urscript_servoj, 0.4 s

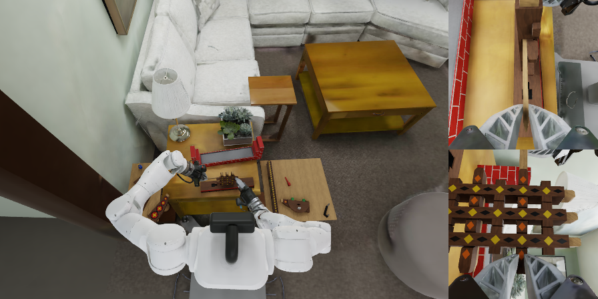R joints -71 -52 6 -73 -39 18 -53, 427 -57 128, 84 54 2, -3 0 100, 12. L joints 45 -37 -27 -86 -15 22 -59, 428 128 136, 5 -50 -86, -100 -9 -1, 5. Camera -98 8 1389, 50 1 -87, 0 -100 -1
servoj([-1.2347, -0.9141, 0.0998, -1.2656, -0.6725, 0.3167, -0.9271]) # right
rq_move(228) # right
servoj([0.7887, -0.6451, -0.4776, -1.5058, -0.2534, 0.3817, -1.0368]) # left
rq_move(243) # left

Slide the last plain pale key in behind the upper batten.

rq_move(255) # right
servoj([0.7817, -0.6656, -0.4741, -1.5127, -0.2479, 0.4045, -1.0315]) # left
rq_move(251) # left
